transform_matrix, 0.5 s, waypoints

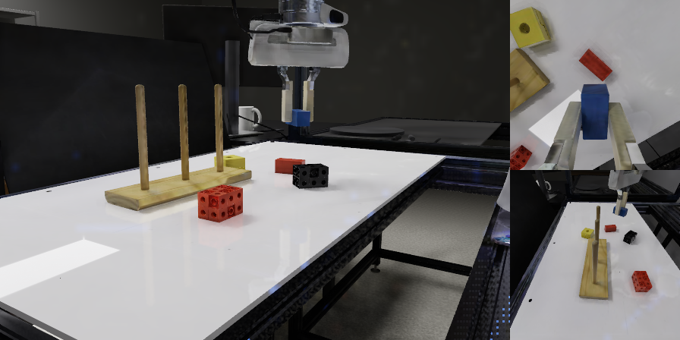R 439 -85 125, 2 0 -100, -64 -77 -1, 29. Camera 31 704 190, 53 -82 -20, -84 -54 0
matrix: 0.772 -0.636 0.018 0.439 -0.636 -0.772 -0.003 -0.085 0.016 -0.009 -1.000 0.125; gripper: 0.029

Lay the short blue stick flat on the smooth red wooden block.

matrix: 0.791 -0.612 -0.004 0.465 -0.612 -0.791 -0.002 -0.111 -0.002 0.005 -1.000 0.062; gripper: 0.000
